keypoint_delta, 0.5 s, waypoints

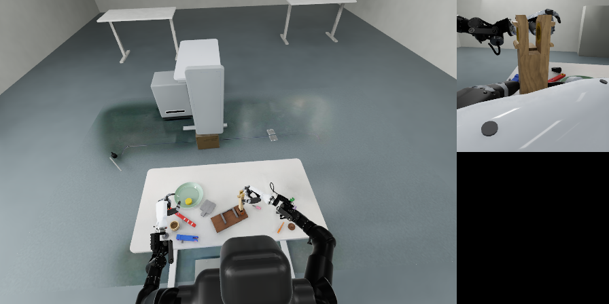R 54 1030 531, -97 0 -23, -23 0 97, 25, tips -26 116 186, -32 166 206, -38 125 157, -59 130 148, -79 136 140. L -313 1001 515, 66 15 74, -55 -58 60, 44, tips 9 109 197, 11 186 203, 23 127 151, 45 133 146, 66 138 140. Camera 1238, -2 76 65, 100 2 0

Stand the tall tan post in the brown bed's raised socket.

R502516502493499525505500476i500500500 L500500500503502497498497503t500499500i500500500
